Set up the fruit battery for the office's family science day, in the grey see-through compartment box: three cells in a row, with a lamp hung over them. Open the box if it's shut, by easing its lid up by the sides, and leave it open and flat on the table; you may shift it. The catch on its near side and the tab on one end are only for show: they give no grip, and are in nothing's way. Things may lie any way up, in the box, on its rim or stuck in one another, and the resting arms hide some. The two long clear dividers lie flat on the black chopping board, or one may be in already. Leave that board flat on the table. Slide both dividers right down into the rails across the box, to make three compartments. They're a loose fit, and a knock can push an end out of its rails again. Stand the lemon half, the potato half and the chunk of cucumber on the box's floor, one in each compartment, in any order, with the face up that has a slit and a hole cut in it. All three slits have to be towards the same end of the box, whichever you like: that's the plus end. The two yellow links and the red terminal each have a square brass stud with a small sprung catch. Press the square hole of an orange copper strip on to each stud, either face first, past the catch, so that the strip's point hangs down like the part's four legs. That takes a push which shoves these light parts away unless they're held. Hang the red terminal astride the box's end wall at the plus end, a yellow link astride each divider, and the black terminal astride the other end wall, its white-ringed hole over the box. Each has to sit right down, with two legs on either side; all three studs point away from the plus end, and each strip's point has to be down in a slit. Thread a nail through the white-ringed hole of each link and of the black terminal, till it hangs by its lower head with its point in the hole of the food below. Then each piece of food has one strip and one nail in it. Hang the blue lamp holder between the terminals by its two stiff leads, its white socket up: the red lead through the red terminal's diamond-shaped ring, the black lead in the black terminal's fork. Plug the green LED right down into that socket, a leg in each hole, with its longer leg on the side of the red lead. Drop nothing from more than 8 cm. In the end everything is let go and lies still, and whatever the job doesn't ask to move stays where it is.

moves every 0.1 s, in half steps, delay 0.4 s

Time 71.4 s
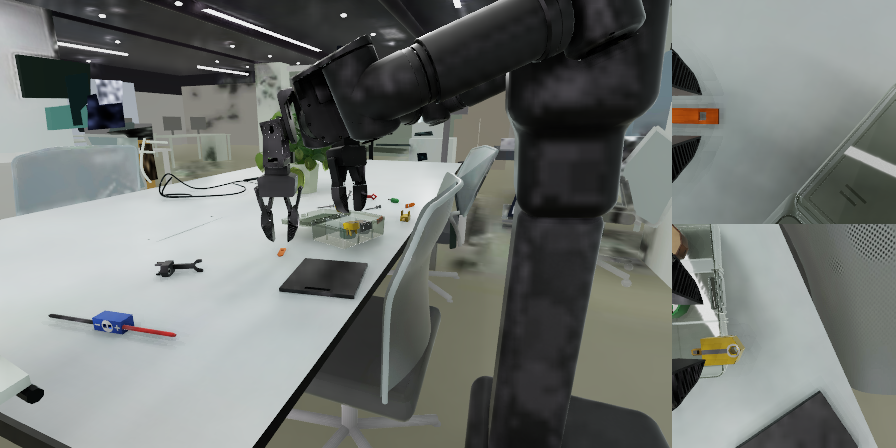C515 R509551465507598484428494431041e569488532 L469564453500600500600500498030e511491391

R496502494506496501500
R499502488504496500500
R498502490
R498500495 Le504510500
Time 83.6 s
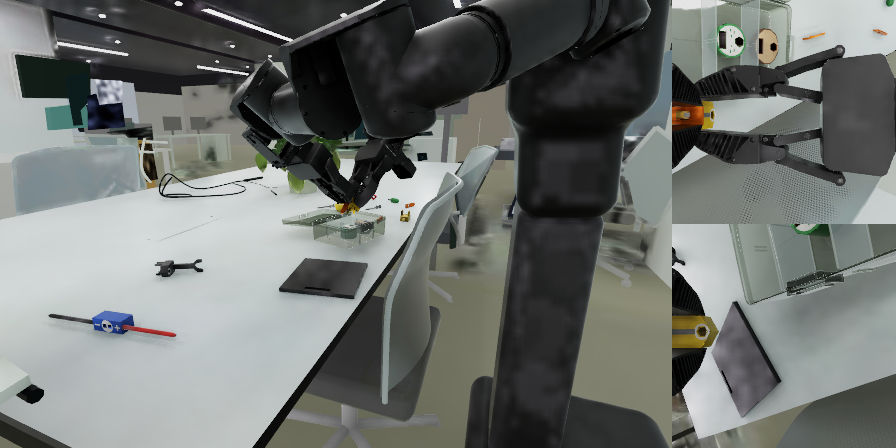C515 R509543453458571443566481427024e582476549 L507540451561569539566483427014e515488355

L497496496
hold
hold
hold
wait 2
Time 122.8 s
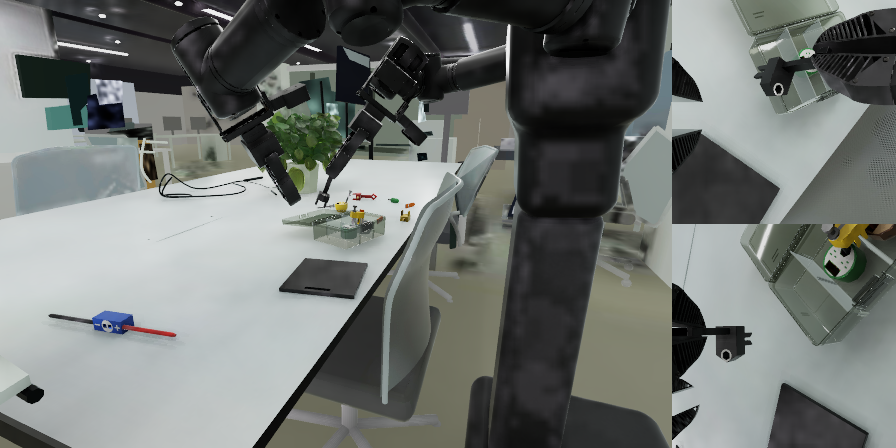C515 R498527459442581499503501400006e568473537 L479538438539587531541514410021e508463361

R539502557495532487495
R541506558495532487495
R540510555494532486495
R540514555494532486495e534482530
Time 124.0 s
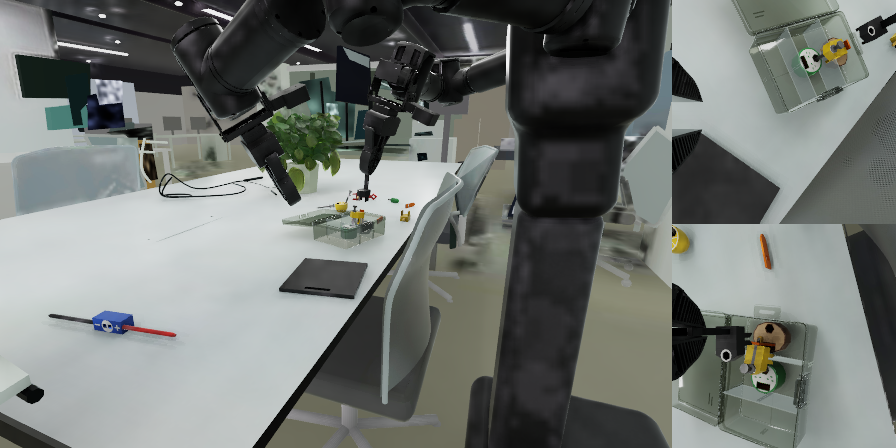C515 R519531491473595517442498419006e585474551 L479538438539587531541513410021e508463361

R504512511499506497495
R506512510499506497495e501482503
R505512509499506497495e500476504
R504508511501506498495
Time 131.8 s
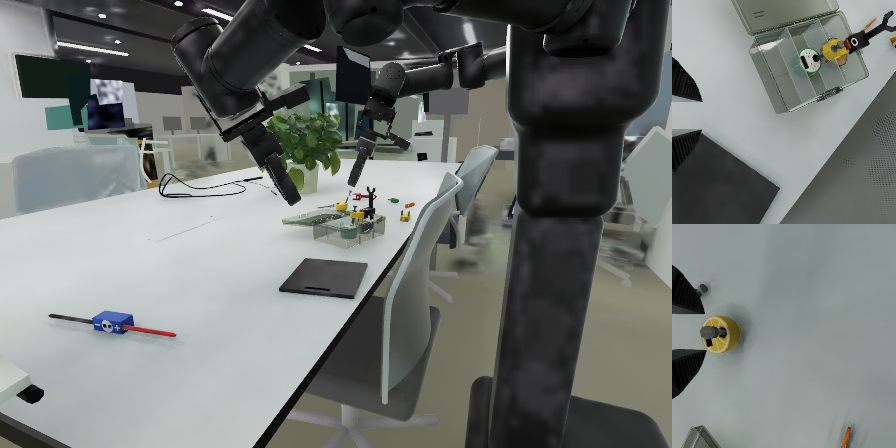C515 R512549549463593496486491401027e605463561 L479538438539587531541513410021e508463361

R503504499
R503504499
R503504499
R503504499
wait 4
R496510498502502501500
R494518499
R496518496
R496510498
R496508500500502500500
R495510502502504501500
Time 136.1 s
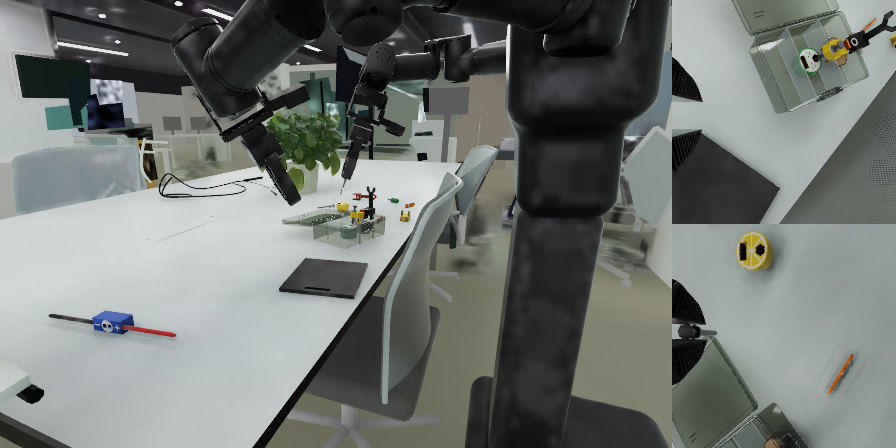C515 R507539526470594487514491401011e591458556 L479538438539587531541513410021e508463361

R497486452504478496490
R501488458505478494490
R510492452509472491490
R512490439512466490490
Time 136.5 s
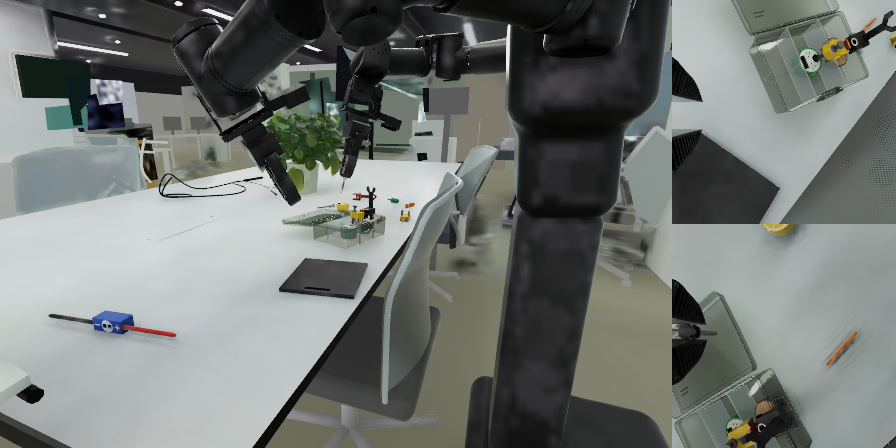C515 R506536514476596483532491406011e583457552 L479538438539587531541513410021e508463361

R517496453512468488490e458458455
R511496470508482493490e474458467
R512498486512484495490
R515502483513480491490
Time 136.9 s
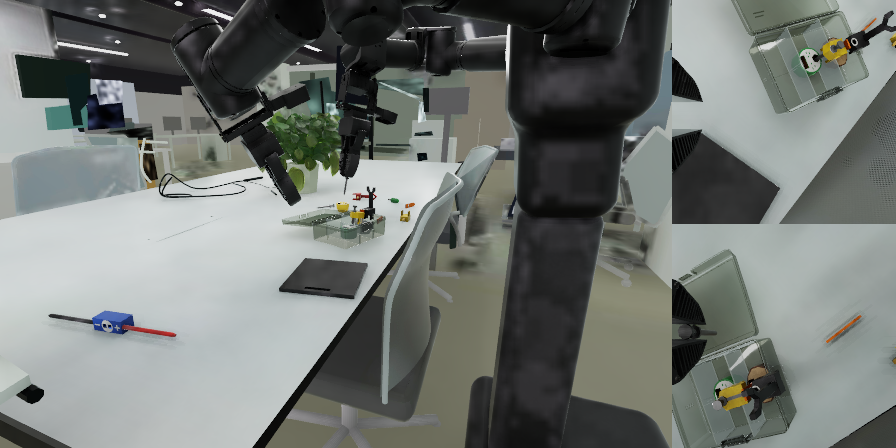C515 R508535503486598484549493413011e575453545 L479538438539587531541513410021e508463361

R516502477511480492490
R507500490506490496490e490464475
R506504496506494496490e492460476
R506506501509492495490
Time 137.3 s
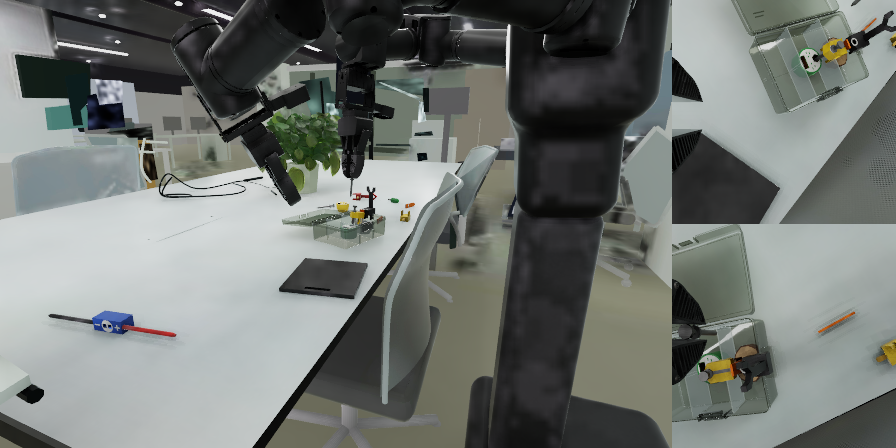C515 R511535496494599490562495422011e569447538 L479538438539587531541513410021e508463361

R509508495507492495490
R508504497506492496490
R506504496506492496490e491478478
R506506496506492496490e491474473
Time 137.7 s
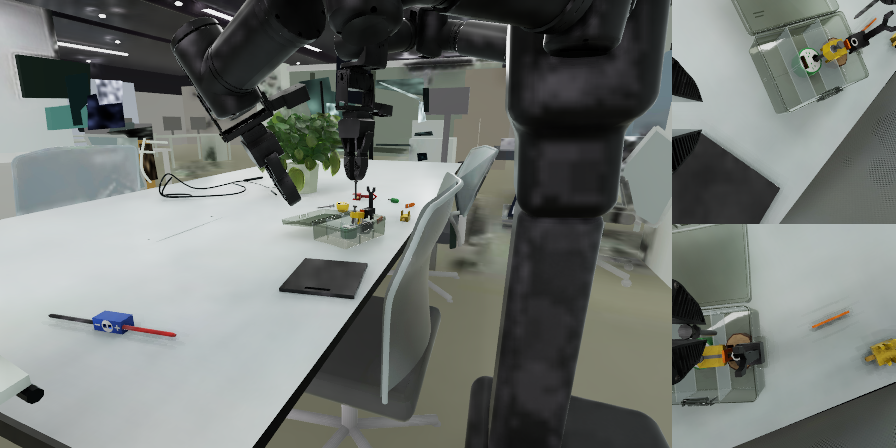C515 R513536494499600494569497427011e565442532 L479538438539587531541513410021e508463361

R507504499508494497490
hold
hold
hold
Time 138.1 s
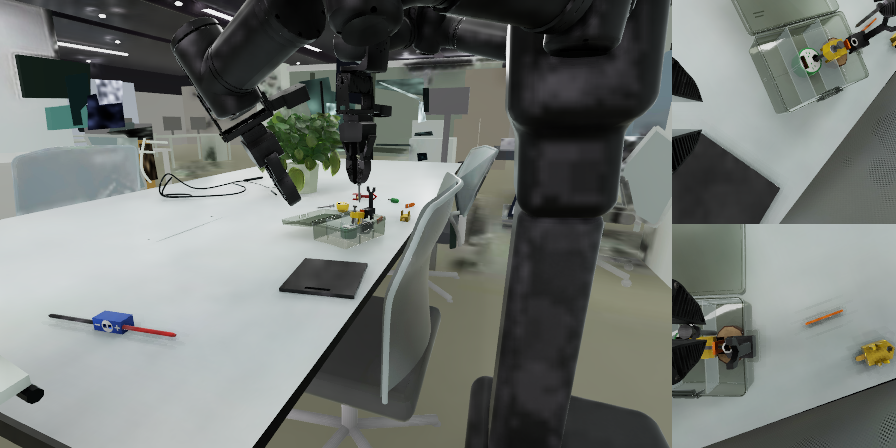C515 R515538492503600498573497431011e563441528 L479538438539587531541513410021e508463361

hold
hold
hold
hold
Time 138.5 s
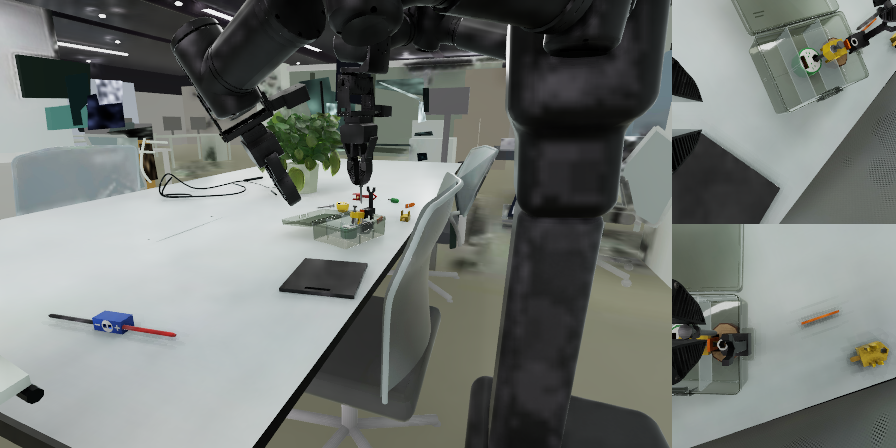C515 R516538492504600501574498433011e562439526 L479538438539587531541513410021e508463361

R502502496
R505504494502500501490
R508506493
R507504495
R507504495502500501490e501488494
R510506494e501486494
R509504495503500504490
R506504496
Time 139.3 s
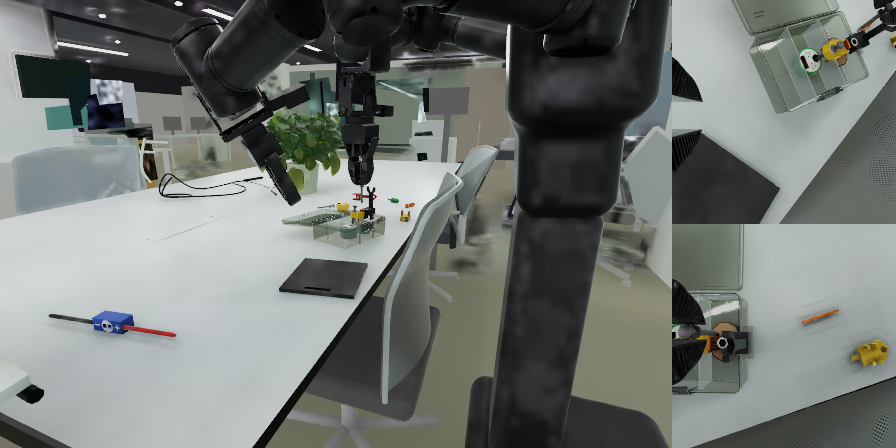C515 R516538492503600502574499432011e562439526 L479538438539587531541513410021e508463361

R504506497
R501508498
R504510497
R504512497
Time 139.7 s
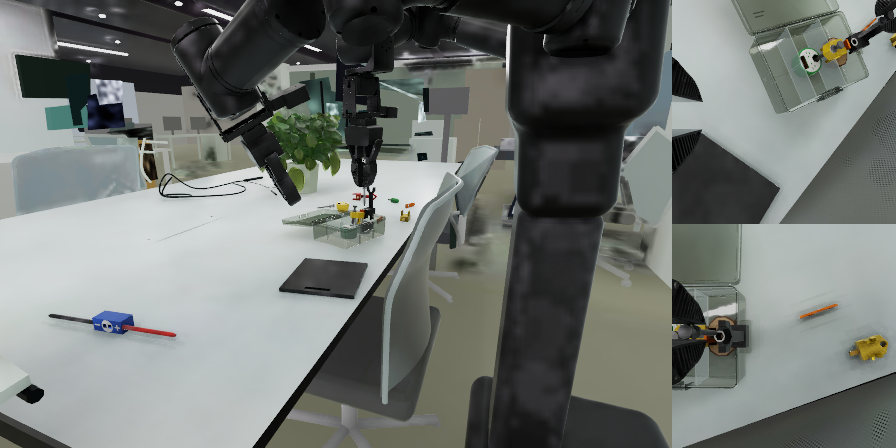C515 R518539490502600504574501432011e562437525 L479538438539587531541513410021e508463361

R503514499
R502516501
R500510500
R500510500
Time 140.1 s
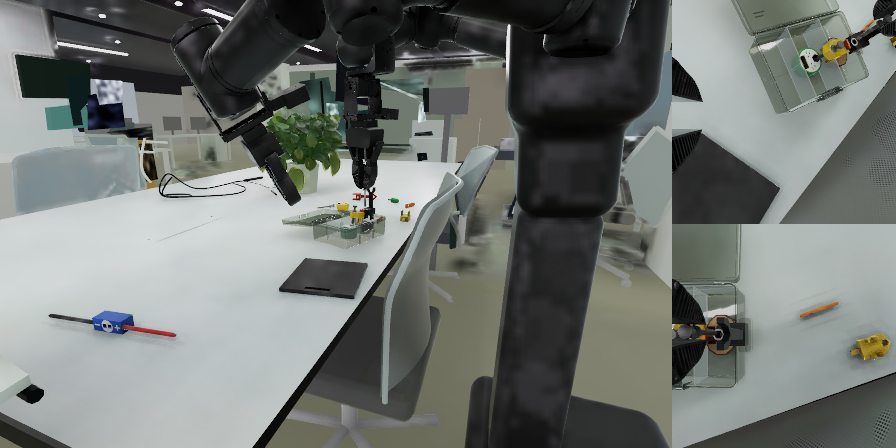C515 R518541490501600504574502432011e562438525 L479538438539587531541513410021e508463361

R500512500
R500514500
R500510500
R500510500
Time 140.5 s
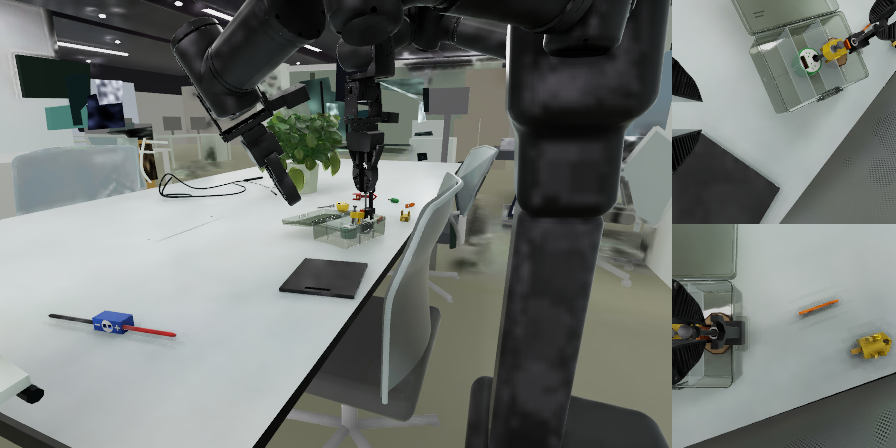C515 R519543490502600504574501432011e562439525 L479538438539587531541513410021e508463361

R500512500
R500514500
R500510500
R500510500
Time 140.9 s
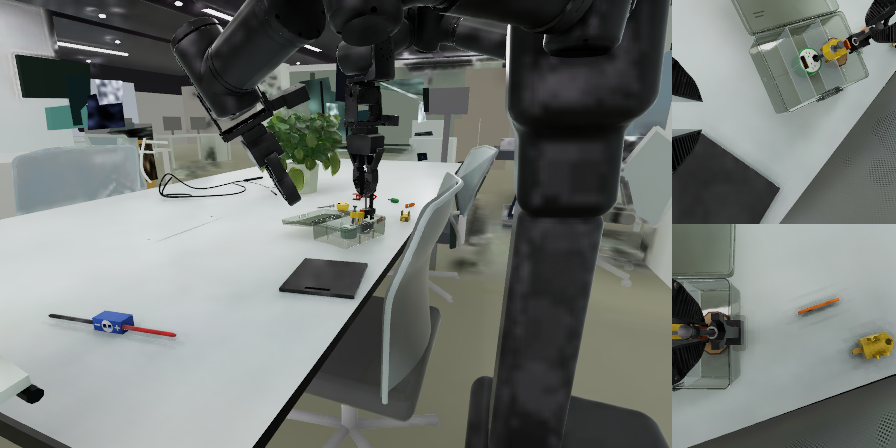C515 R519545490502600504574501432011e561440525 L479538438539587531541513410021e508463361

R500514500
R500516500
R500510500
R500510500
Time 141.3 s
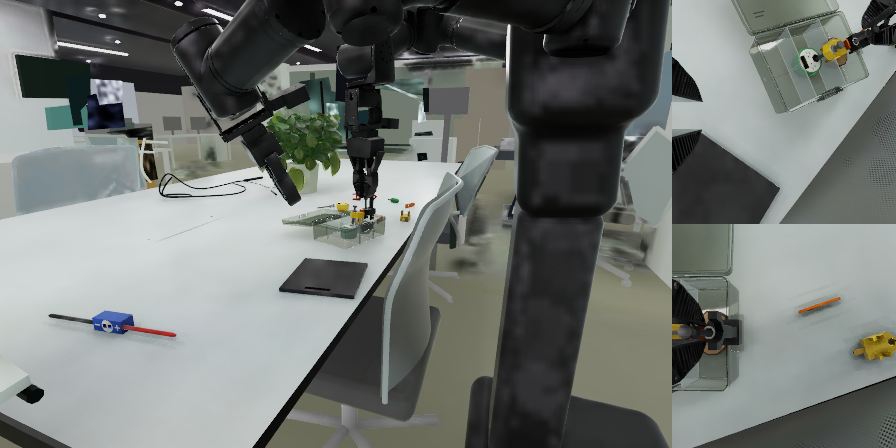C515 R519546490502600504574501432011e561441525 L479538438539587531541513410021e508463361

R500512500
R500516500e496522503
R500510500e498520504
R501510498
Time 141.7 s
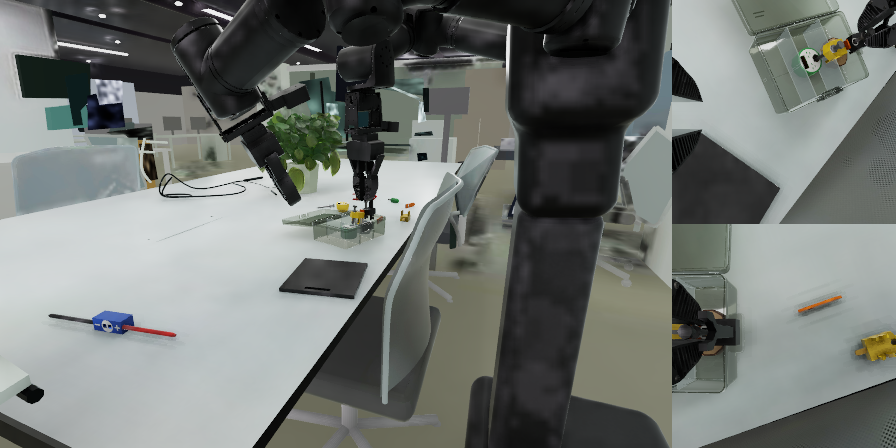C515 R519549490502600504574501432011e561443525 L479538438539587531541513410021e508463361

R500510500
R499514502
R499510502
R500504500
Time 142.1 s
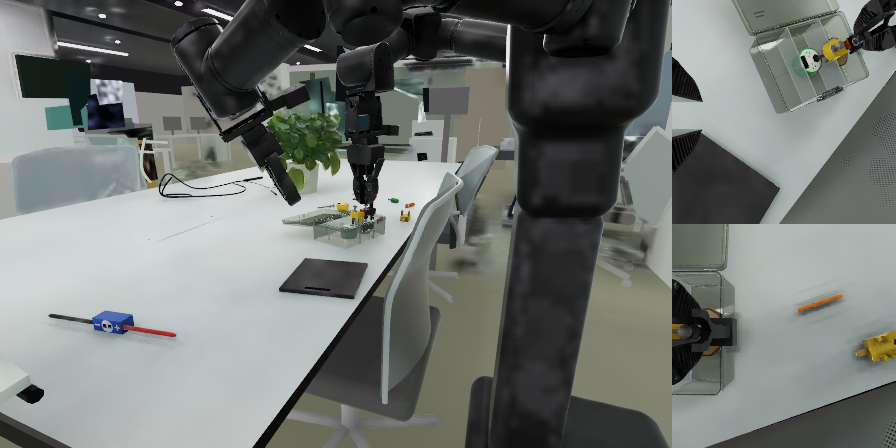C515 R519551490502600504574501432011e560445526 L479538438539587531541513410021e508463361

hold
hold
hold
R500502500500500500514
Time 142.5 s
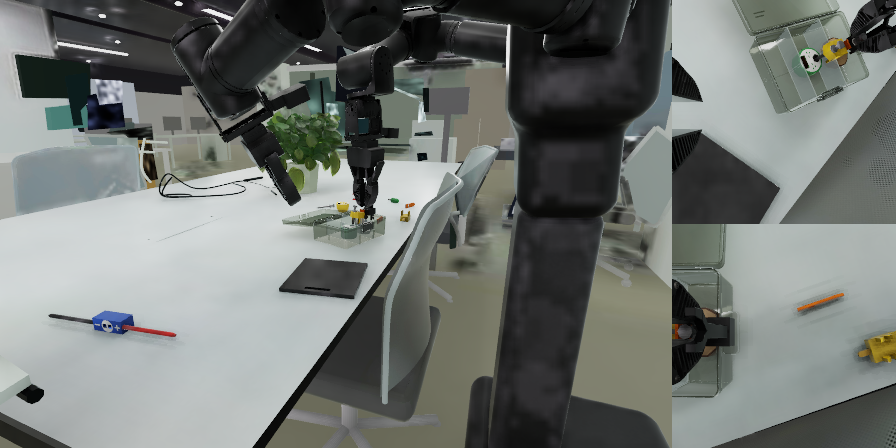C515 R519552490502600504574501433011e560446526 L479538438539587531541513410021e508463361

R500502500500500500507
R500502500500500500505
hold
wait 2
R498474499
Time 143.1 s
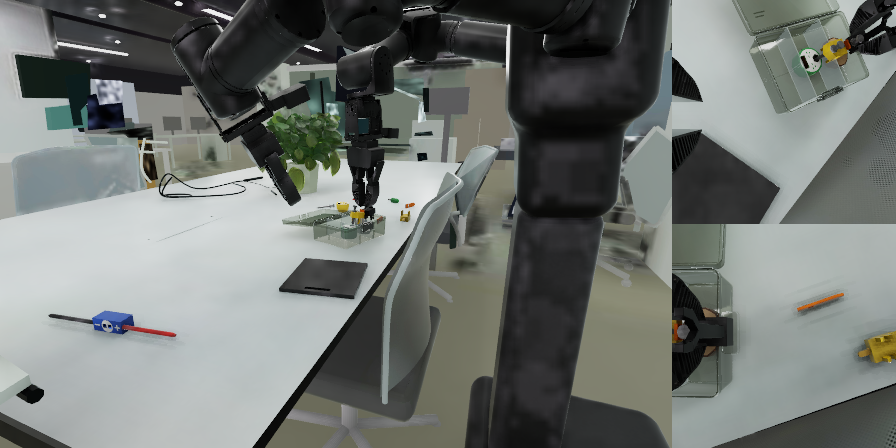C515 R519552490502600504574501432017e560446526 L479538438539587531541513410021e508463361

R498450499
R496460496
R498486499
hold
hold
